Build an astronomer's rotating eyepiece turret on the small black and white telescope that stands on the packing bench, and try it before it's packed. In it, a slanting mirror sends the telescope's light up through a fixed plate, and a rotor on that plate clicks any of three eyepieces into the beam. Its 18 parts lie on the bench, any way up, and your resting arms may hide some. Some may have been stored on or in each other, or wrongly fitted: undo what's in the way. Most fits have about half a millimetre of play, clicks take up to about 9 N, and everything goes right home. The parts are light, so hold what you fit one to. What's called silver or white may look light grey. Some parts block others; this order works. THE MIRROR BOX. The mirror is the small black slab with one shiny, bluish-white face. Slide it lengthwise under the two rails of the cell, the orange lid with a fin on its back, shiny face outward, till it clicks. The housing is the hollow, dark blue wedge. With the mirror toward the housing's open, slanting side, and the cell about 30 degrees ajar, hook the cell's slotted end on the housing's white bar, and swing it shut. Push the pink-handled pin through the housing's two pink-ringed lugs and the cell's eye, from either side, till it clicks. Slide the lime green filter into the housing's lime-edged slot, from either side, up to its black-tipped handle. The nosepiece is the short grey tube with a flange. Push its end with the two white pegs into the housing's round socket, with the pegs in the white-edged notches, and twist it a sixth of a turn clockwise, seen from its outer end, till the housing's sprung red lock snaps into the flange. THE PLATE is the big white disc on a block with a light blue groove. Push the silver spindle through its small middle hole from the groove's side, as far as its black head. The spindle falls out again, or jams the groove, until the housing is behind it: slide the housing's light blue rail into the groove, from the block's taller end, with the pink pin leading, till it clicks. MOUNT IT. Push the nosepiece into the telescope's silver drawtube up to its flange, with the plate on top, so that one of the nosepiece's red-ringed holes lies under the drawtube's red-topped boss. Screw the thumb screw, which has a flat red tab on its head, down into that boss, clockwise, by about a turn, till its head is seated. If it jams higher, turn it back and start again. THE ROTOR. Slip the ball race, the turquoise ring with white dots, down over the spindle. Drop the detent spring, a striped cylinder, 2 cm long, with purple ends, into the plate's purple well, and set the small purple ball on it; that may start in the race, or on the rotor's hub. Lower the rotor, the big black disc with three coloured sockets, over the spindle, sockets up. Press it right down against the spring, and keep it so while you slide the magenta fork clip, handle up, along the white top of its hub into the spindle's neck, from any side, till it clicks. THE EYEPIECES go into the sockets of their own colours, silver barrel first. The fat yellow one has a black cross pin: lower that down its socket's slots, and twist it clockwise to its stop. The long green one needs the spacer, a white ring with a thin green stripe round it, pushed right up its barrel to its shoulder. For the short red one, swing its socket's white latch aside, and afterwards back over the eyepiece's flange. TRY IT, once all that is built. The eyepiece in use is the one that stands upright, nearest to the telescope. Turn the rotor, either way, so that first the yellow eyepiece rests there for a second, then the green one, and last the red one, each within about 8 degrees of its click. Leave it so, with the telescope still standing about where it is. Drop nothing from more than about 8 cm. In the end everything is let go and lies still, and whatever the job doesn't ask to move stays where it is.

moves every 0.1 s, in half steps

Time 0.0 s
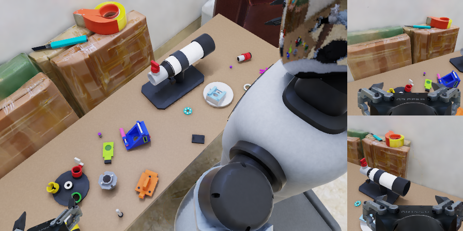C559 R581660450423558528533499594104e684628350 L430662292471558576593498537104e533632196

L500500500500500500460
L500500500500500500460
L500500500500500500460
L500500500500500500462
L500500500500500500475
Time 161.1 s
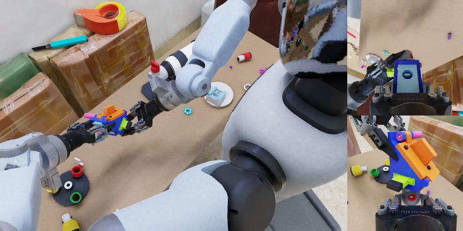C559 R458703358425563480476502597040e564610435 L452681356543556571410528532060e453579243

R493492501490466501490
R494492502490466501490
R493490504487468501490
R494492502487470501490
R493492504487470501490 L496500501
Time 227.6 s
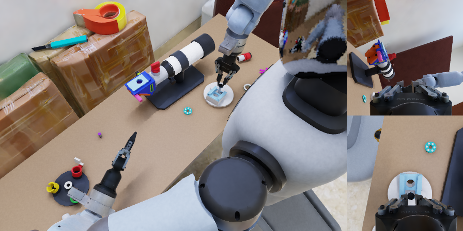C559 R549721417490598485418500557017e575558421 L473688350541485590523406474019e444615249

R498508504
R498506504
R499506501
R500500500
hold
R500498500
R500496500
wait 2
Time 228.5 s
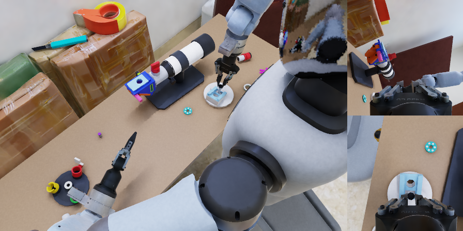C559 R549722417490598486418500557017e574559422 L473688350541485590523406474019e444615249

hold
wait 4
R501502501494502500490
R501502504490502501490
R499506508494502502490
R500508506
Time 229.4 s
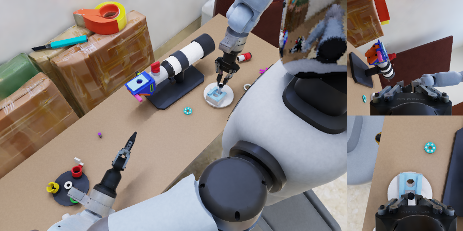C559 R549722417489598481418502558017e576559423 L473688350541485590523406474019e444615249

R500508503
R499508501
R500500500
hold
R500498500
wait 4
R500504500
R500506500
R499508499
R499510499499502499490
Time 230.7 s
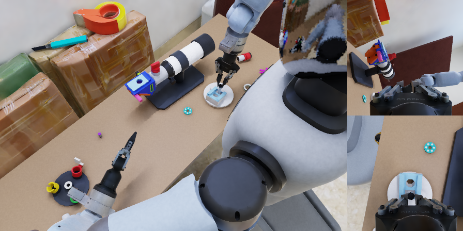C559 R549722417489598481419502558017e576560423 L473688350541485590523406474019e444615249

R500500500500500500490
R500500500
hold
hold
hold
R500500500500502500540
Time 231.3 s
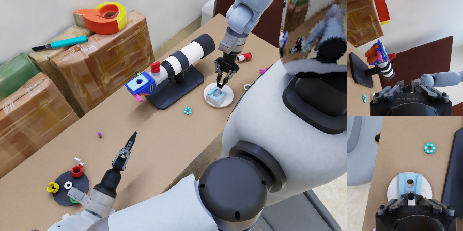C559 R549722417489598481418502558017e576560423 L473688350541485590523406474019e444615249

R500500500500502500540
R500500500500500500540
R500500500500500500529
R500500500500500500516
R500500500500500500508
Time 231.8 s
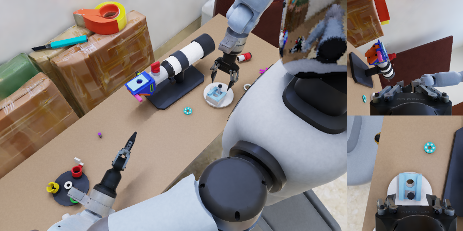C559 R549722417489598481419502558068e576560423 L473688350541485590523406474019e444615249

hold
hold
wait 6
R495506491
R490512485501502499500
R487514477
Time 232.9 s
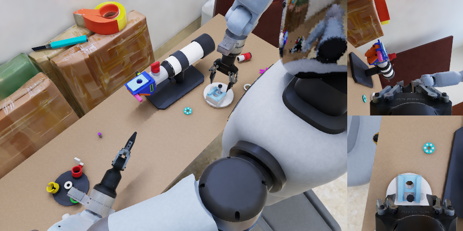C559 R547723416489598483419501559069e575561424 L473688350541485590523406474019e444615249

R487514474
R489518475500500497500
R487520474
R490512482
R494510484500500500500
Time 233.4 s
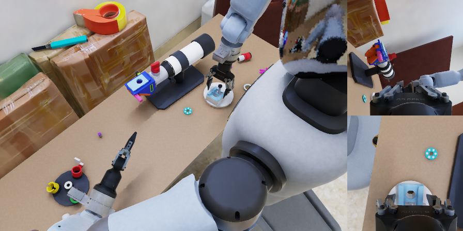C559 R545727412490598483420502560069e570564424 L473688350541485590523406474019e444615249

R492512485
R493512480500500497500
R495508488
R496508493e509512510
R499510496e513514515
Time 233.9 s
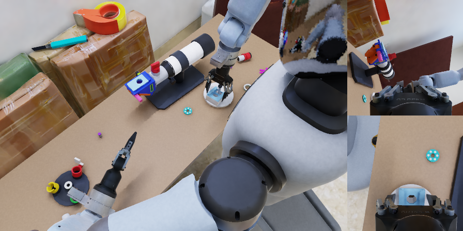C559 R544729409491598484420502560069e569566425 L473688350541485590523406474019e444615249

R496512496
R496512498
R496512498
R496510498
R497506500500500500460
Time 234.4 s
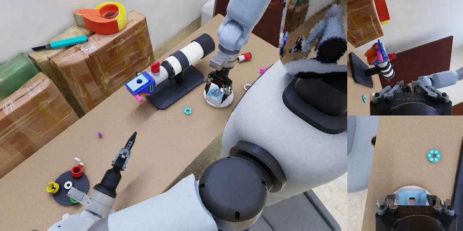C559 R543732409491598484420503560065e569568426 L473688350541485590523406474019e444615249

R497502500500500500460
R497500500500500500460
R499500499500500500460
R499500499500500500460
R500500500500500500460
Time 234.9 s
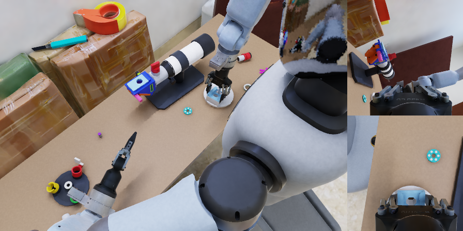C559 R543732409491598484420502560056e569568426 L473688350541485590523406474019e444615249

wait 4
R500484500
R500468500
R499458501
R500456500
R501456499
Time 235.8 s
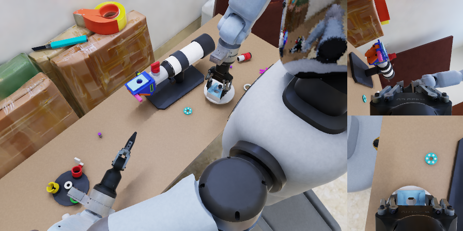C559 R543724409491598484420503560056e572561423 L473688350541485590523406474019e444615249

R501456501
R501458501
R500458500
R501474499
R500490500
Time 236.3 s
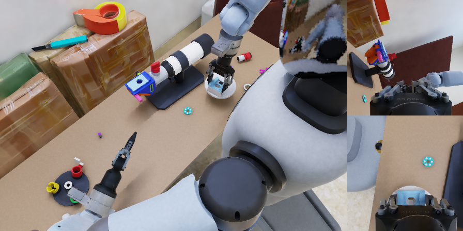C559 R543715409491598484420502560056e577554419 L473688350541485590523406474019e444615249

hold
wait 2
R503486495497502503490 L500498500500502503500
R505476490497502505490 L499498501502504506500
R506472492497500505490 L497496503504502507500
R506472489496500504490 L498496504502504509500
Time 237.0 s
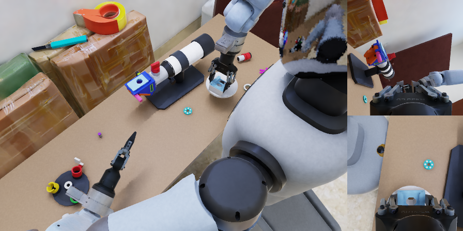C559 R544711407488598481420502560056e581551418 L473688350543486589526407473019e444615250

R505472490496500504490 L500496506501504507500
R504472489497500505490 L497496505504504507500
R505472490497502505490 L498496504504504507500
R506472489 L500496506504504507500e502500496
R506472489496500504490 L500496506501502507500
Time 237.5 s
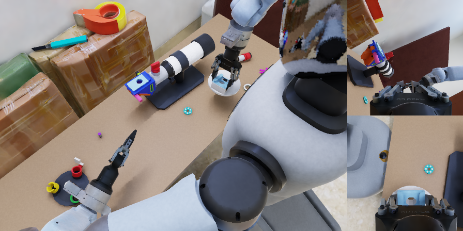C559 R545704404484596478420501561056e589546414 L473687352547486587530410470019e444614250

R504472489494500505490 L496496504501502507500
R505472490497502505490 L497494503504502507500
R504472489497500505490 L498494504504504507500
R505472488494500505490 L500496506504504507500
R505472490496502504490 L498494507504504507500
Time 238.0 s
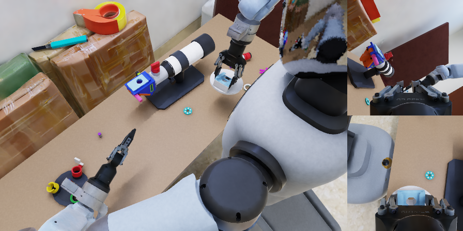C559 R546697402480595474421500561056e596543411 L473686352549487586534412467019e444614250

R503472492497502505490 L498494504504504507500
R504472489495500507490 L498494504504504507500
R504472489495500507490 L498494504504504507500
R499472490494502508490 L498494507502504509500
R499472490492502509490 L498494507502504509500
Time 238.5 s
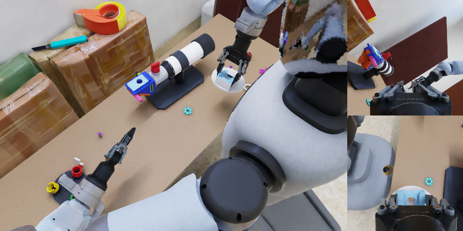C559 R546690399474592470421498562056e605540407 L472685353552488584538415464019e443613250

R501472492493502507490 L498494507504504507500e503502495
R501472489493500507490 L500494506504504507500e502502493
R499472490494500508490 L496496504504502507500
R499472490494502508490 L496498501502502509500
R499480493495502507490 L496496504502502506500
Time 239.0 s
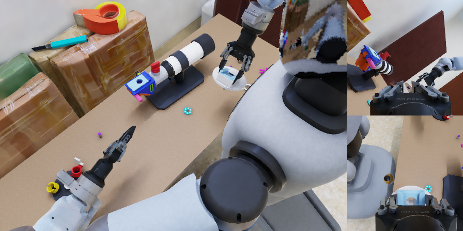C559 R546683396468588465422497563056e613539404 L472684354555489583542418461019e444613250

R499480493494502508490 L497494505504502507500
R499474490492500509490 L497494505504504510500
R496470490491502511490 L498494507504504510500
R496472490491502511490 L497492508504504510500
R498472491491502511490 L498494507504504510500
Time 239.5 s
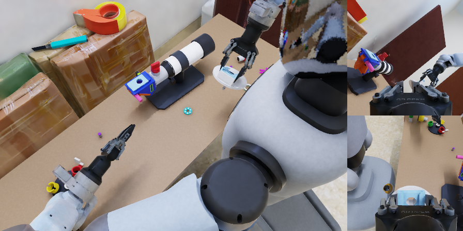C559 R546677393460582458423495563056e620540402 L472683355558491581547422458019e443612250

R496476493492502509490 L495494507504504510500
R495478494492502509490 L497494505504504510500
R495478494491502511490e542518503 L498494507505504509500
R495478497492502509490e546522504 L498494507505504509500
R493480498494502508490 L498494507502504509500e503504495
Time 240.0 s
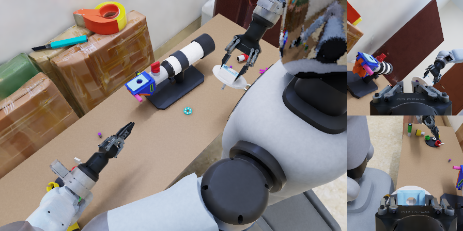C559 R545671391454575453424494565056e629543402 L472682356562493578551427454019e443611251

R494482500494502508490 L497494505502504509500e503504492
R496484498494502508490 L496494504504502507500
R496486498495502507490e538522504 L497498503502502506500
R496490498497500505490e539524505
R494490500495500507490 L497496503502502506500
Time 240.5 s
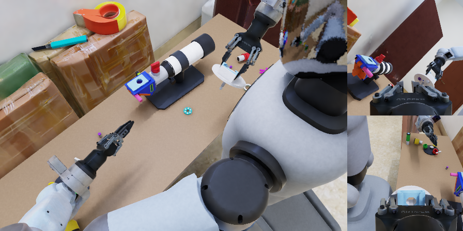C559 R544668390449570449425493565056e636547403 L471681356563494577553430451019e443611250

R496490501495502507490 L498496504502504506500
R496490501497502505490 L497496505502504506500
R494490500497502505490e530522503 L498496504502502506500
R495490497495500507490e535528506 L498496504502502506500e502504493
R496490498495500507490 L498496504502502506500
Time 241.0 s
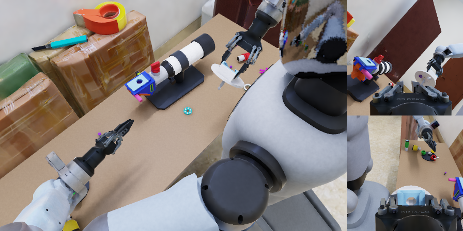C559 R543666389446565447426492566056e641551404 L471680357565496576555434449019e443611250

R496490501496502504490 L497496503502502506500
R494490500496502504490 L499498501502502506500
R494490500495500507490e530528503 L497496503502502506500
R496490498495500507490e534532505 L496496504502502506500
R494490500495502507490 L496496504502502506500
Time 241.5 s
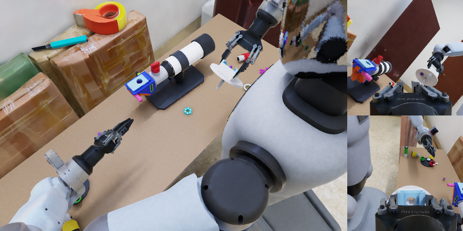C559 R542663388442560445426491567056e646555405 L471680357567497575556437447019e443611250

R496494501 L498498504
R497498503
Re510508499
Re510508499
hold
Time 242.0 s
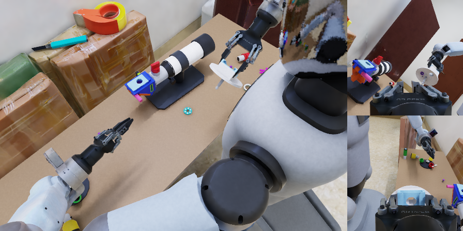C559 R542663388442559444427491567056e648557405 L471679358567497574557438446019e443611250

hold
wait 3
R493490495494502508490 L498496504504502507500
R486480491486502515490 L497492505506506513500
R482476489482502519490 L495488510506508516500
R488486495489502512490e533548511 L495492507504504510500
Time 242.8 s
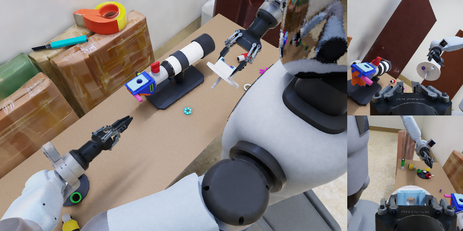C559 R539660387436548441428490569056e650563407 L470678359570501571560445442019e443610251

R486490494489502512490e536558514 L497490508505504512500
R478482490485502519490 L498492507508506515500
R478484490480502520490 L495488510509506516500
R476488491482504519490 L497490508506508516500
R475492493482504519490e523584523 L495488510506508516500
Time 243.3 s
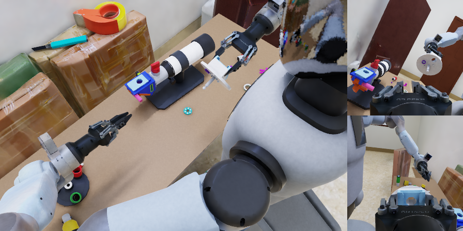C559 R534656384428529437432488572056e656578412 L470676361574506567563456436019e443608253

R474492491482502519490e524596521 L495486510506506516500e501496499
R480494496489502512490 L497492505504504510500e502500493
R482496497491502511490 L496492504505504509500
R475496496488502516490 L497494503505504512500
R471498494483502517490 L497492505506506513500
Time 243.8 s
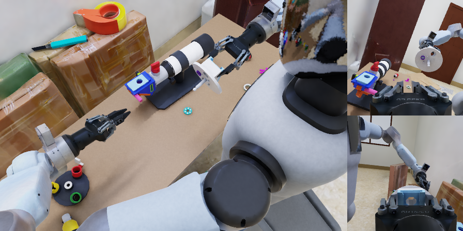C559 R528655383424512435434488575056e659597416 L469674362576512564564467431019e443606253

R475498496488502513490 L498488507506506510500
R476500497489502512490 L498492507504504510500
R472500498488502513490 L497492505504504510500
R470502497486502515490 L500490506505506512500
R470502497486502515490 L500492506505506512500
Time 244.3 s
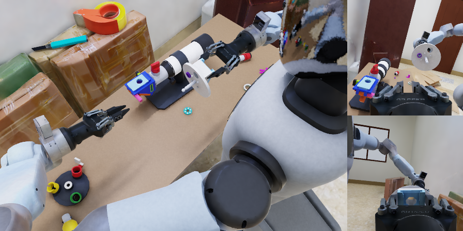C559 R522655382423497436437489577056e659615418 L468673364577517562564475427019e442605254

R480500499492500509490 L498494507504504507500
R482502500492500509490 L498494504504504507500
R476502500491502511490 L498494504504504510500
R472504498488502513490 L497492505504504510500
R470504500489502512490 L500492506505504509500
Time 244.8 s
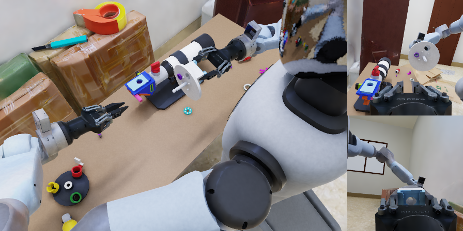C559 R515656381424483438439489578056e656634416 L468671365578521559563484424019e442603255

R472504501489502512490e482586476 L500494506505504509500
R472504501491502511490e480586472 L498494504504504510500
R471508504490502509490 L500492506502504509500
R471508504491502511490 L501492504504504507500
R471508504491502511490 L501494504504504507500
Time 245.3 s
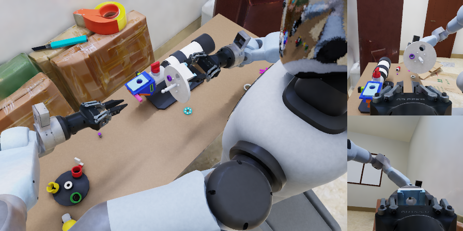C559 R509657381425471440441490580056e650652412 L467670366578525558561491421019e442601255

R472506501491502511490 L500494503504504507500
R473506503491502511490e470572463 L501494504504504507500
R473510503492500509490e469572458 L501494504504504507500
R474512510493502507490 L501494504504504507500
R474514510494502505490 L501494504502504506500
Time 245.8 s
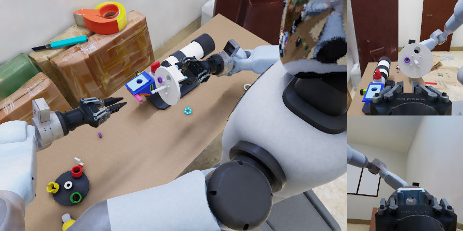C559 R502660382427461443442491581056e642667405 L467669367578529556559497419019e442600256

R474510507494502505490 L501496504502502506500
R476510506494500505490e467548465 L500496503502502506500
R480510504497500505490e468548461 L501496501501502504500
R481508509494502505490 L501496501501502504500
R484508509496502504490
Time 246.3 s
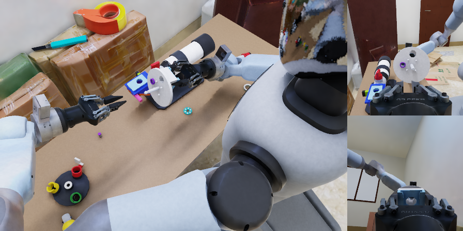C559 R496663383429455446443492582056e634677398 L466668368577532555558502418019e442599256

R484506506496502504490 L501498501503502503500
R487504503e478528472 L501498501
R490504501497500503490e479528468 L501498501501502501500
R491500505 L504500504500502503500
R493504504497502503490 L505502506501502504500
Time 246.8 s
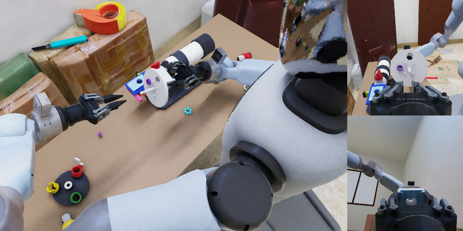C559 R493664384430453447443493582056e630682394 L467668369577533554556504418019e442598257

R493502504 L509500508
R491502502e481518479 L511502506
R491500502500500503490e480520478 L510502505501502501500
R493500504 L510502505501502504500
R494504505497500503490 L511502506
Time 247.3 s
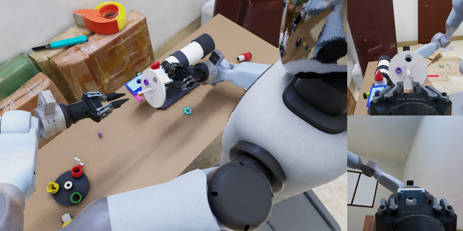C559 R492665384430451448443493582056e626685390 L468668371576535554556507417019e442598257

R494500502 L511500506501502501500
R491500502 L510502505501502501500
R493502501499500501490e485512484 L508502506500502503500e499510499
R493502501497500503490e484514482 L510502505500502503500e499510499
R493502504 L508500506501502501500
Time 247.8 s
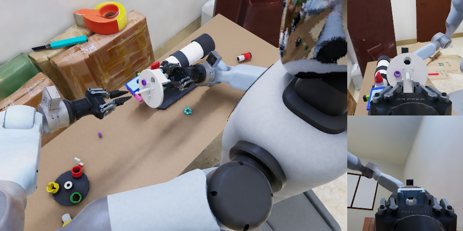C559 R490666384431449448443493582056e623687388 L470668372576536553554508416019e442599258

R497502503 L506504500
L504504502
R500496500
R500496500
R500496500
R500496500
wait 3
L510504505503498495500
L516508509506498489500
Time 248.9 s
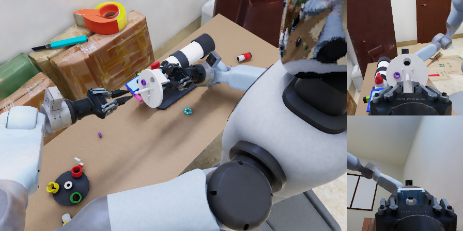C559 R490666385431449449444494582056e623687388 L472669373577534554555509417019e441599259

L515510505503500492500
L512508508
L513504512
L519506510
L518506508e499514499
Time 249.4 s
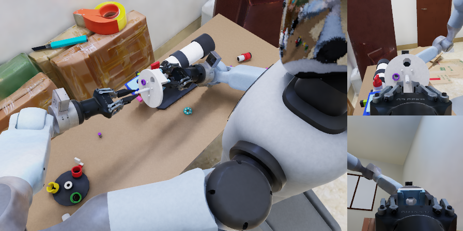C559 R490666385431449449444494582056e623687388 L475671376578532554555509417019e441601261

L515506508e499516499
L512502508
L511504506
L512504505
L512504505
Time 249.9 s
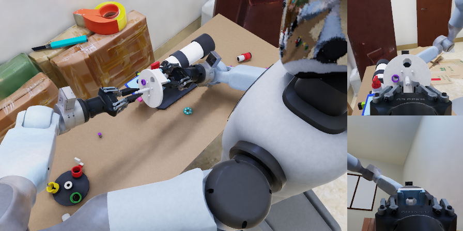C559 R490666385431449449444494582056e623687388 L478672378578531555555509417019e440603261

L510502505
L508502503
L508502503
L508504503
L510504505e500512497
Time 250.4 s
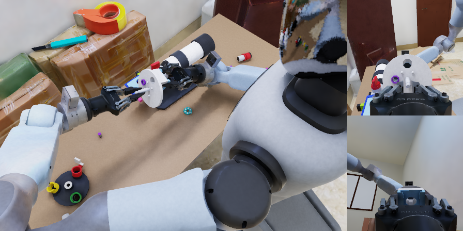C559 R490666385431449449444494582056e623687388 L480673379578532554555509417019e440603262

L511504504e499514496
L508502503
L505502503
L507502505
L510502505
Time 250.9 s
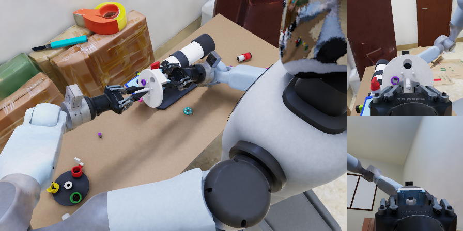C559 R490666385431449449444494582056e623687388 L482673380578531555555509417019e440605263

L510502502
L504502499500500500482
L501502499500500500482
L501500499499500499489
L500500500499500499492
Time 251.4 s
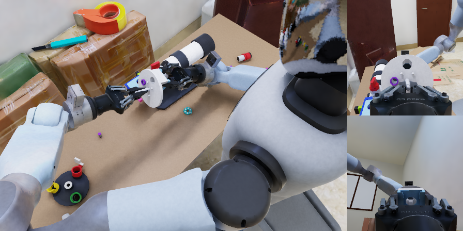C559 R490666385431449449444494582056e623687388 L482674381578531554555509417010e440605263

L500500500500500500492
L500500500500500500492
hold
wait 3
R500500500500500500514
R500500500500500500510
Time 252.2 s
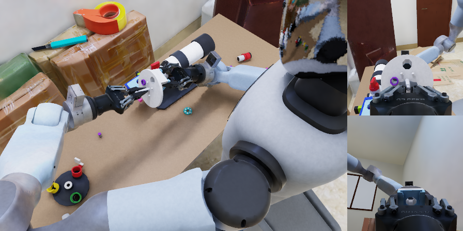C559 R490666385431449449444494582060e623687388 L482674381578531554555508417010e440605263

R500500500500500500508
hold
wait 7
R508508506
R516514512
R519518518
